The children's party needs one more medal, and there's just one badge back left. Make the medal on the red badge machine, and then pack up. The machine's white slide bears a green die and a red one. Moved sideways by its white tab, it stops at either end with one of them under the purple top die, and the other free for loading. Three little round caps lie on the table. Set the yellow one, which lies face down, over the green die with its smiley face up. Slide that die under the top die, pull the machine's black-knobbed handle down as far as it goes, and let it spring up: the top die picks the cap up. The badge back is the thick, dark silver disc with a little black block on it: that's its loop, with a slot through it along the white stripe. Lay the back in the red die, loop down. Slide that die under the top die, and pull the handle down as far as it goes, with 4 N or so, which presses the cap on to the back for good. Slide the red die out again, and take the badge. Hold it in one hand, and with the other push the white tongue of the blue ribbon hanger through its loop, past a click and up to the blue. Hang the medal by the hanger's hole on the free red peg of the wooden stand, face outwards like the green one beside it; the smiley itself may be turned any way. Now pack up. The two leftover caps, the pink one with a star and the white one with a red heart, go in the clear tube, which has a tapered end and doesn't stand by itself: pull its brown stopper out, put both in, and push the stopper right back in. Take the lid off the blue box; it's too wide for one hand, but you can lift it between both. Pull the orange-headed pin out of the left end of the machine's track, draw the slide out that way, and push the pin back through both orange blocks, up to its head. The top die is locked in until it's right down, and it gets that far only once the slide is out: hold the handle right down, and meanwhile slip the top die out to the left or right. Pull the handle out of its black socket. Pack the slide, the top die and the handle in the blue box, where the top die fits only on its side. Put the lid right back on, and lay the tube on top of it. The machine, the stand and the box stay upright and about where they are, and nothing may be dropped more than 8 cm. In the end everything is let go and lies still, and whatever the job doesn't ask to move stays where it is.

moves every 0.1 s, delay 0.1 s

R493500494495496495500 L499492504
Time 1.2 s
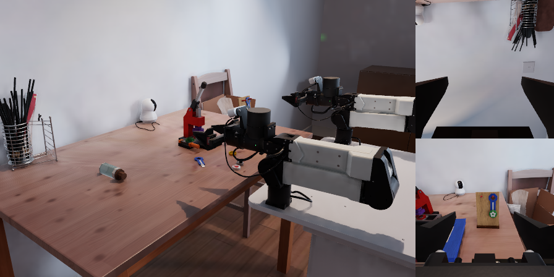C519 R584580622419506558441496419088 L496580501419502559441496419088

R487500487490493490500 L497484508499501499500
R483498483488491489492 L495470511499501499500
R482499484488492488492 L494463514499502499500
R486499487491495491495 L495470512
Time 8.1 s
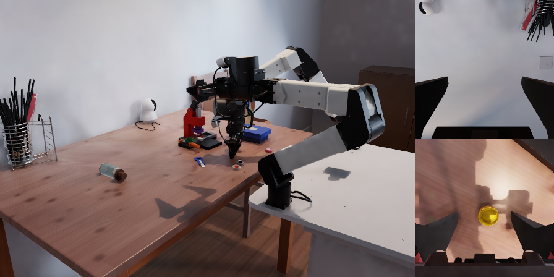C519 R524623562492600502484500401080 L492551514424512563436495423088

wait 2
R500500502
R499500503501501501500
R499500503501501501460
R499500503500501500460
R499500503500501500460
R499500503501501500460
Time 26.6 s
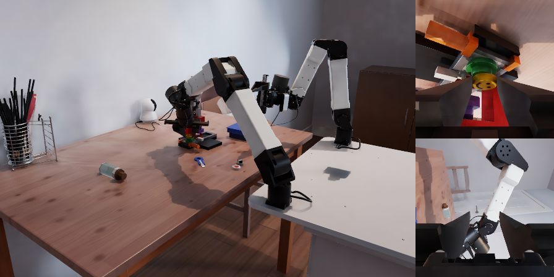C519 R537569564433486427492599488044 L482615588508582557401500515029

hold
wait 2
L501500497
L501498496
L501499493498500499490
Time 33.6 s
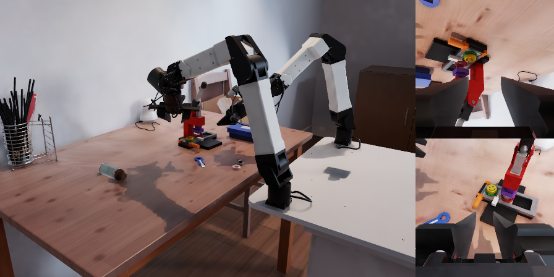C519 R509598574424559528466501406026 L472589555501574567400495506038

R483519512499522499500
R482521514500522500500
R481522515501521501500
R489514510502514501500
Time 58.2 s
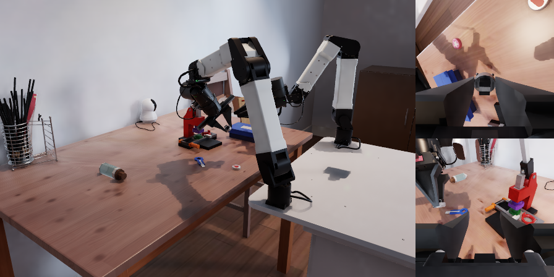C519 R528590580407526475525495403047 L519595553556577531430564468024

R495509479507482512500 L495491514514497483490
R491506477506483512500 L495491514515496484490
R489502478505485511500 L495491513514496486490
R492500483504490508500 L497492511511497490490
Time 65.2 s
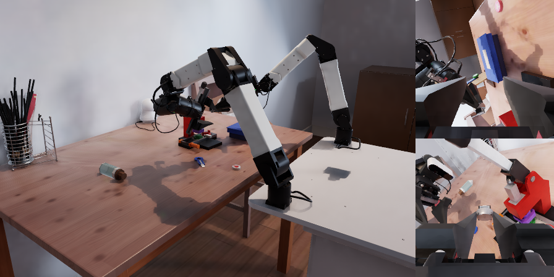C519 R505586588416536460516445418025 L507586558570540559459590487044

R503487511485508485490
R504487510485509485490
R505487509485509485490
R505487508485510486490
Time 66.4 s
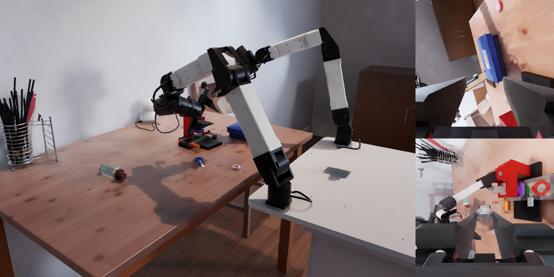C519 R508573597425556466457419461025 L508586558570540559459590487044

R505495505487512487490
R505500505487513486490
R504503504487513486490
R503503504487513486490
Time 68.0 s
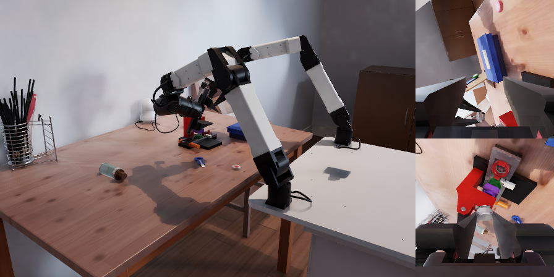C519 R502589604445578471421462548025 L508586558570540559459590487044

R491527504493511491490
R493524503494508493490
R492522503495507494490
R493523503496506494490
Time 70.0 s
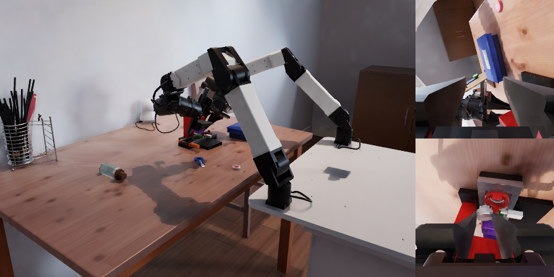C519 R495611607452583471427480565025 L508586558570540559459590487044

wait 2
R500502500
R500506500
R499506500
R499506501
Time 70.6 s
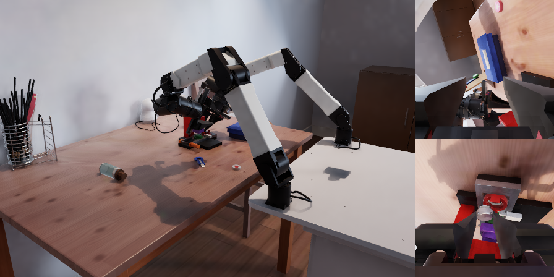C519 R496612607452583471427481565024 L508586558570540559459590487044

R499506501
R499505500
R498505500
R500500500
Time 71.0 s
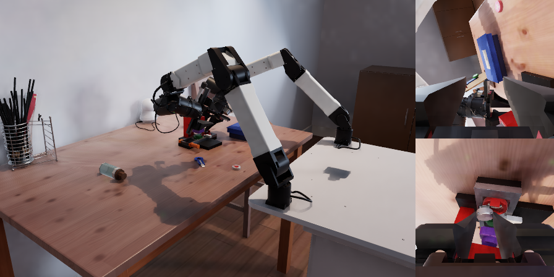C519 R496613607452583471427481565025 L508586558570540559459590487044

R500500500
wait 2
R503502498
R505503496
R507503495
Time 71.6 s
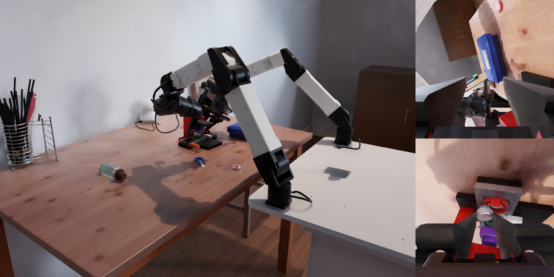C519 R496614607451582471427480566024 L508586558570540559459590487044

R508503493
R506503495
R505503495
R506503494
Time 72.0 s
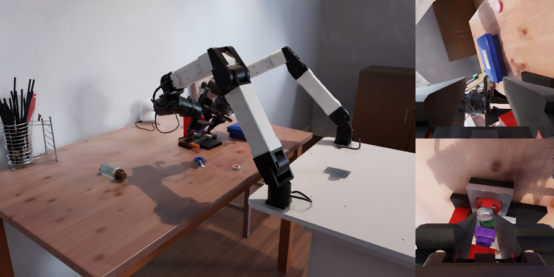C519 R498614605451582471427480566025 L508586558570540559459590487044

R505502495
R502502497
R501503497
R502503497
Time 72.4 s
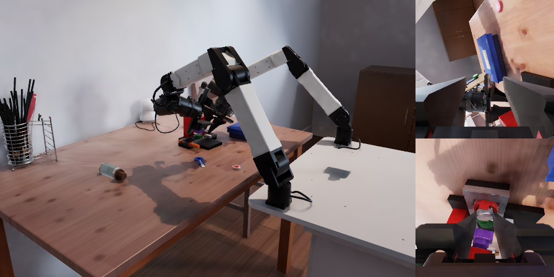C519 R499615605451583472428479566024 L508586558570540559459590487044

R502502497
R502502497
R502502497
R502502497
R502502497
R501502497
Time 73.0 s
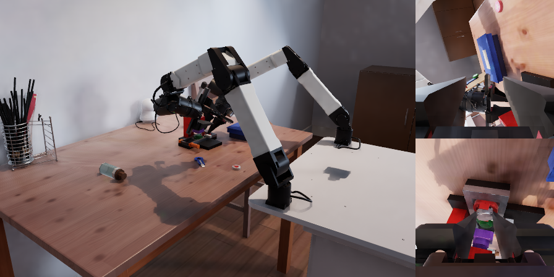C519 R499615605451582472428479566024 L508586558570540559459590487044

R501502498
R501502498498500497490
R501502499496500496490
R500502500495500495490
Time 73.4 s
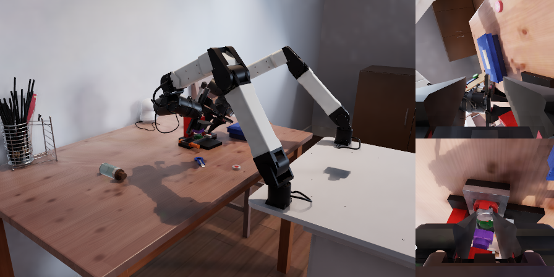C519 R499615605453584472427481566024 L508586558570540559459590487044

R500502500494500495490
R500502500494500495490
R499502501495500495490
R499501501495500495490
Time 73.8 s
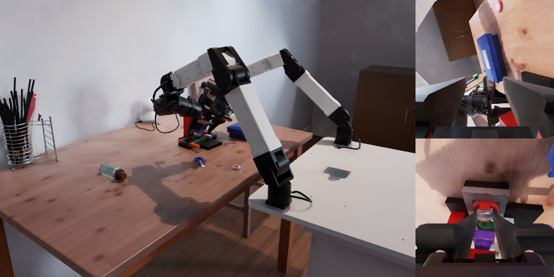C519 R498615605458585468426488567024 L508586558570540559459590487044

R499501502495500495490
R499501503495500495490
R499501503495501496490
R500502503497501498490
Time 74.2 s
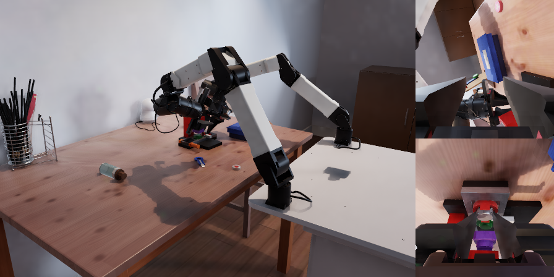C519 R498615605463585463426497567024 L508586558570540559459590487044

R500502503
R500502504
R500502503
R500502503
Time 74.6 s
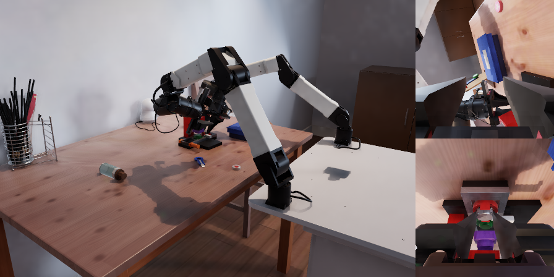C519 R498615605464585462426499567025 L508586558570540559459590487044

R500502503
R500501503
R500501503
R500501502
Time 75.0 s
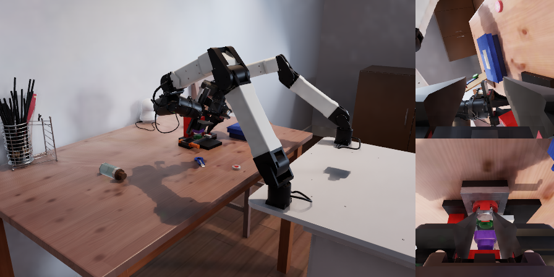C519 R498615605464585461426500567025 L508586558570540559459590487044

R500503503
R500505503
R499506502
R500500500500500500490
hold
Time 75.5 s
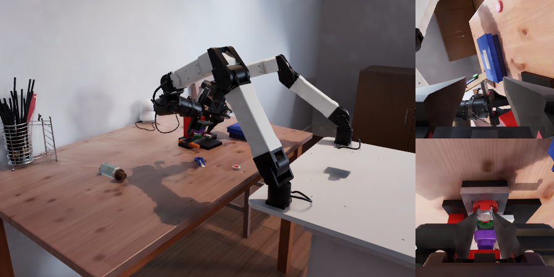C519 R498615605464584460426500567025 L508586558570540559459590487044

hold
R500499500
R501498500
hold
R501499500500500500514
R501499500500500500512
R500499500500500500510
R499499502
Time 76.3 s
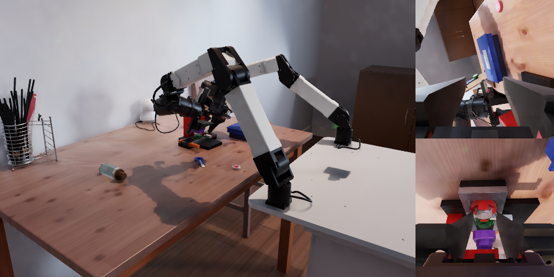C519 R498615604464584459426501567035 L508586558570540559459590487044

R499499502
R499499502
hold
hold
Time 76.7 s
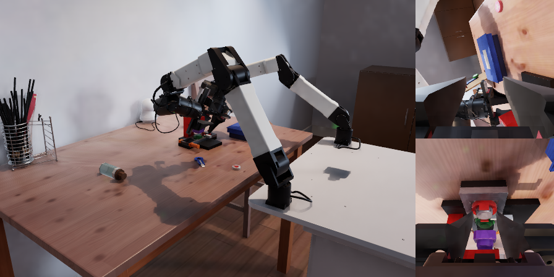C519 R498615604464584460426500567035 L508586558570540559459590487044

hold
hold
R500492500 L493495500500498503500
R501485499 L487490500500496505500
R505476495502497502500 L476481501501492510500
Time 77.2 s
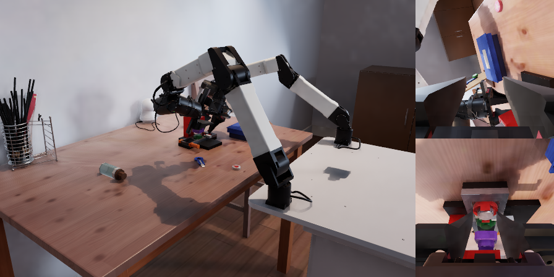C519 R498615605465585461426500567035 L507585558569542559458590486044

R509470490504495503500 L469476500501489513500
R516471484509491506490 L466474501501487514500
R521477479512488507490 L467475501501487513500
R511485485508490507494 L478486501500491508500
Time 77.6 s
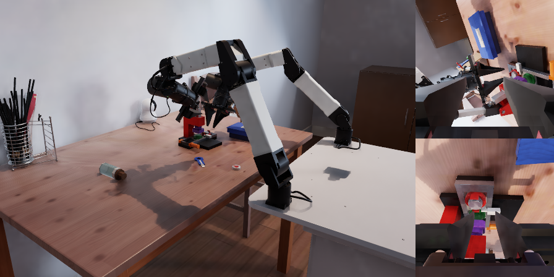C519 R505608603467588466422495563029 L497576558554550568447583481044

R508485489509490508500 L478485501501490507500
R513485489512489508500 L473481501502488509500
R515481486515486509500 L479484502502491508500
R512480486515485509500 L489494502501496504500
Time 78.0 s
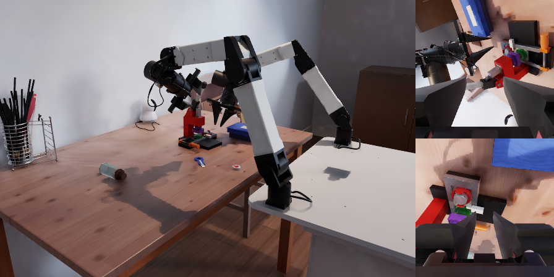C519 R512605599466591475416483551026 L489569558540554574442577475044

R510483490516485508500 L496501501
R510484492516485508500 L497501501
R508483493516485508500 L497501501
R506483495516486508500 L497501501
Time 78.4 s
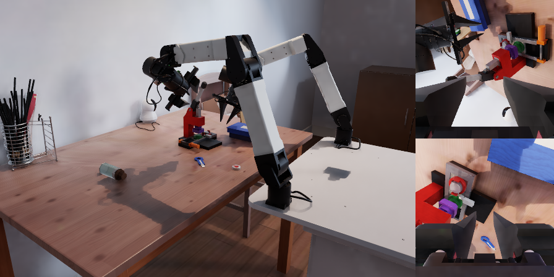C519 R517602596464592487410469531026 L487568558537554575441576474044

R503484496516486508500 L497500501
R502485496516486507500
R500486497517485507500
R499486498517485506500
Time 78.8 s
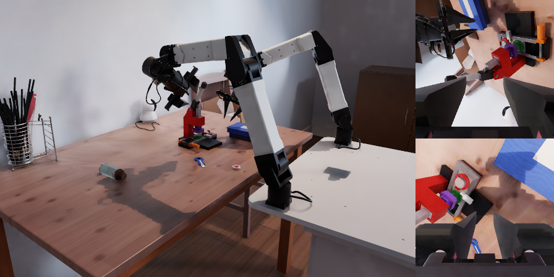C519 R520599596460592500409460509026 L487569558537554576441576474044

R497487499517486506500
R496487499517486506500
R494488499517486506500
R493489499517486506500
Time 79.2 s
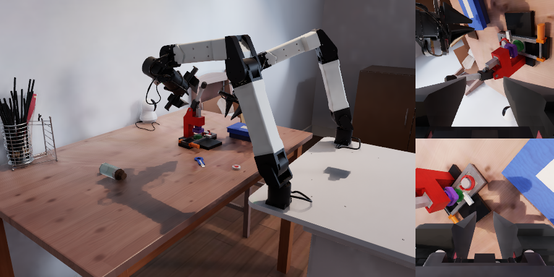C519 R521597596457589513410458485026 L486569558536554576440576474044

R491491499518487505500
R490491499518487505500
R489493498518487505500
R488494498518487505500
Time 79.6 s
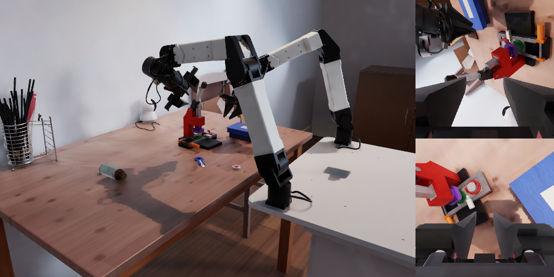C519 R519598597452584525415463463026 L486569558536554576440576474044

R486495497518488504500
R485497496518488504500
R484502494519488503500
R484504492519489503500
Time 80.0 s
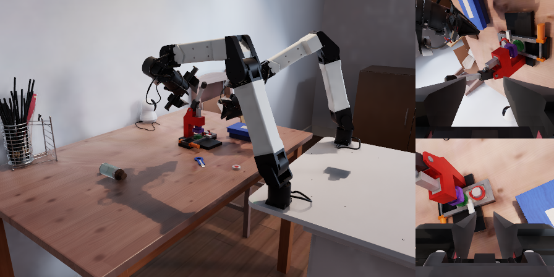C519 R516600597446575538423475442026 L486569558536554576440576474044

R483506489519490503500
R483507488519490502500
R482510485519491502500
R482512484518491502500
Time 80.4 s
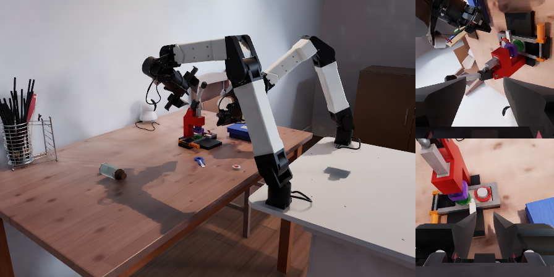C519 R511606594442565550430492429026 L486569558536554576440576474044

R482512491512493502500
R482509498507496503500
R483505502503497504500
R485501502501498504500
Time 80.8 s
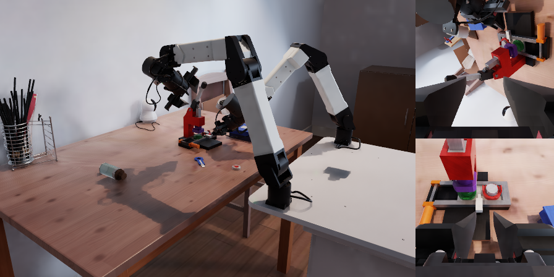C519 R507613593441559554434502425026 L486569558536554576440576474044

R487499502500498503500
R489499501499498503500
R490499500499498503500
R489500500498498503500
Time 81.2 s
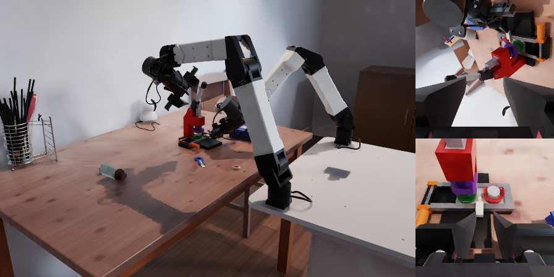C519 R505615594440558556434503425026 L486569558536554576440576474044

R487501501497498503500
R486503502496497503500
R486503502496497504500
R488503501495497504500
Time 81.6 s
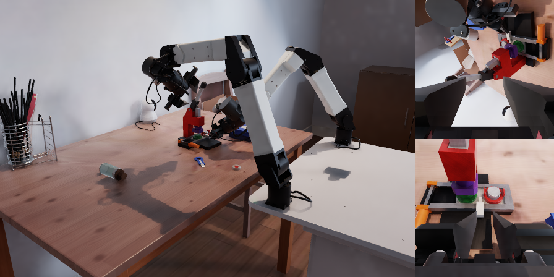C519 R504615594441556558433506426024 L486569558536554576440576474044

R489503501494497504500
R490503501494497503500
R489503501494497503500
R490503501494497503500
R490503501494497503500
R490503501494497503500
R490503500494497503500
R492501498494497503500
R495498496494497503500
R494496492491495505500
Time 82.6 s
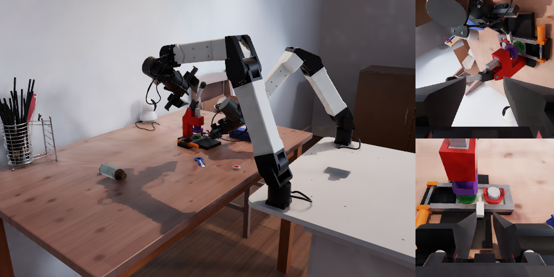C519 R504615594440556558433505426024 L486569558536554576440576474044

R494493489489494506500
R494493490491495505500
R495493492495497504500
R494491493497498504500
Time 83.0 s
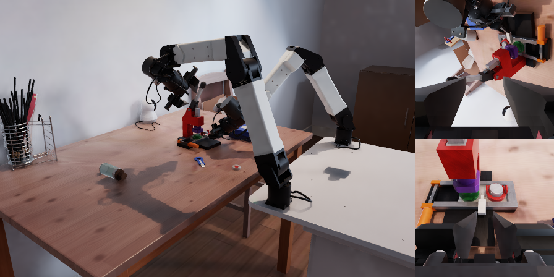C519 R504616594438559552435499424025 L486569558536554576440576474044

R494491494497498504500
R495491494497498504500
R495491494498498504500
R496493495498498503500
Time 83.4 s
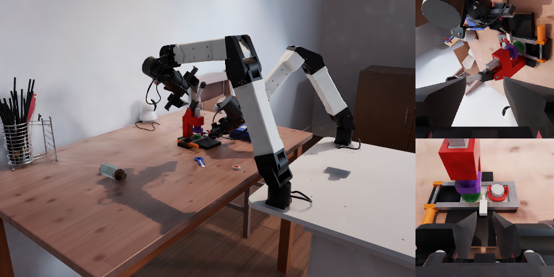C519 R503615593437559551436497423025 L486569558536554576440576474044

R497497496
R499499498
hold
hold
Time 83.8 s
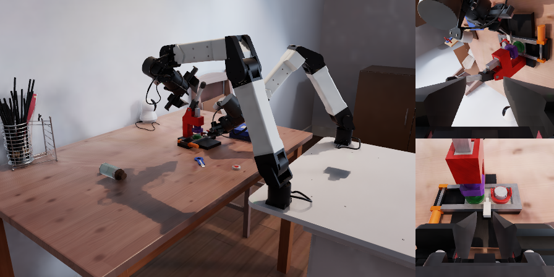C519 R503614592435558549437494423025 L486569558536554576440576474044

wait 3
R500501502503501498500
R500503505506502497500
R499505507506503497500
R499509507504502497500
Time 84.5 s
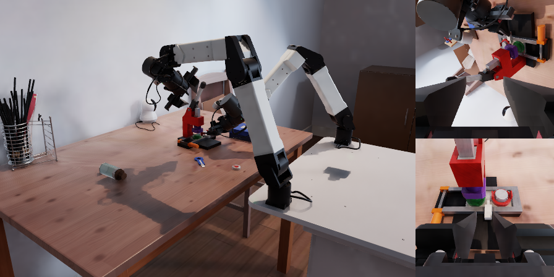C519 R502613592435557551436497423025 L486569558536554576440576474044

R499507506502501497500
R498506507
R497507508
R498509507
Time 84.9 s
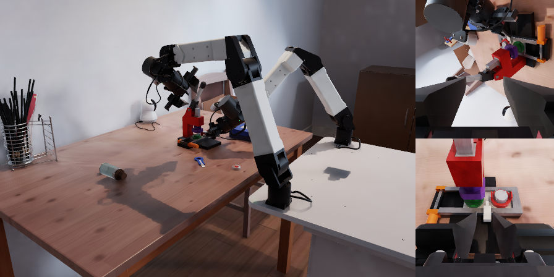C519 R501615594437557552436499423025 L486569558536554576440576474044

R499506505
R499504503
R499503502
R500503502
R500503503
R500503503
R500503502
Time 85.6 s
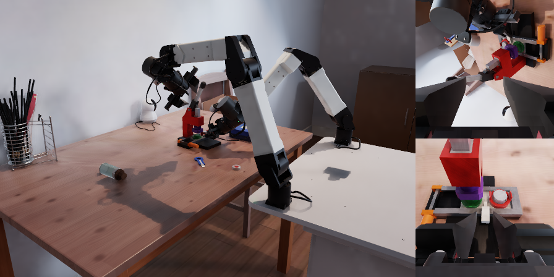C519 R500616595438558553435500424025 L486569558536554576440576474044

hold
hold
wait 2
R496500496
R492500491
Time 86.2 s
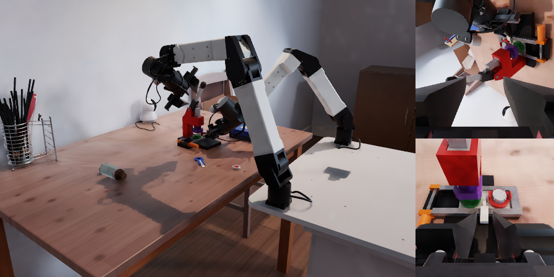C519 R500616595438558553435500424025 L486569558536554576440576474044

R489500484
R488501481
R491501484
R494501487
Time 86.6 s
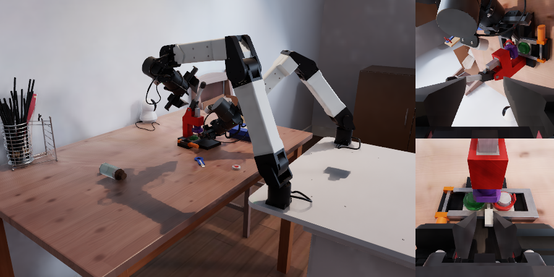C519 R495616590437557553436500423025 L486569558536554576440576474044

R494501489
R494501489
R496502490
R498502493
